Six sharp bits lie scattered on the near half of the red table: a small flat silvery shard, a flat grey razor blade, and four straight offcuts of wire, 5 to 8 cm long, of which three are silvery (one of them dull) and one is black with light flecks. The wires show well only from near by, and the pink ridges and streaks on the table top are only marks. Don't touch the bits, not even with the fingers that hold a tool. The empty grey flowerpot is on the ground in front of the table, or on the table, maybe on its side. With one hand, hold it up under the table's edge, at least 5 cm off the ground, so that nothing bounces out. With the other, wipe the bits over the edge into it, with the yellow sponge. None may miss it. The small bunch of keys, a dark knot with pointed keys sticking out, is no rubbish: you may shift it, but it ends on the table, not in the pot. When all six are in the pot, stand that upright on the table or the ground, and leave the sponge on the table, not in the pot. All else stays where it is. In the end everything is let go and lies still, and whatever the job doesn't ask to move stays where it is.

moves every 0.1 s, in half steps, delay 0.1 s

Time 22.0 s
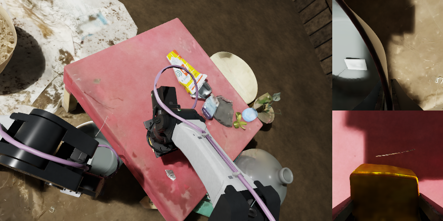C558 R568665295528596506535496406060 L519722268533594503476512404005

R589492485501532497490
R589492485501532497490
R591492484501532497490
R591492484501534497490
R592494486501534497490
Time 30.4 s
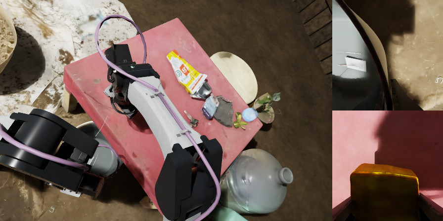C558 R537664323525595519574494433060 L519722268533594503476512404005

R485506510500492507490
R486506507501494504490
R487506506501494504490
R488506508501496504490
R490504507
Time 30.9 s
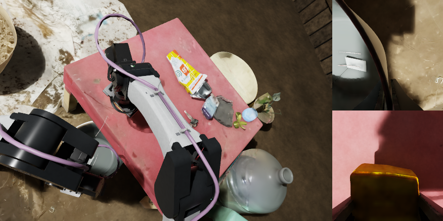C558 R536665324523595519575495435060 L519722268533594503476512404005

R493502505
R497500502
hold
hold
hold
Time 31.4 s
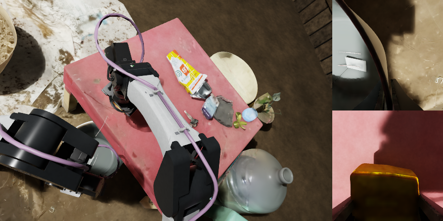C558 R536665324521596520576496435060 L519722268533594503476512404005

R499518496
R497536492
R493548483
R490550471
R481536465
R473520460
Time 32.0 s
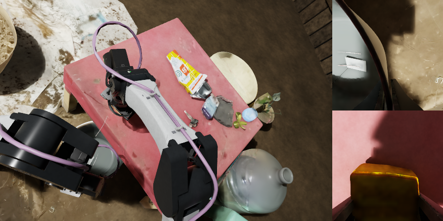C558 R535671322522595520577496436060 L519722268533594503476512404005

R468508454
R460508442
R451510432493500507490
R446512425490500510490
R446514421487500509490
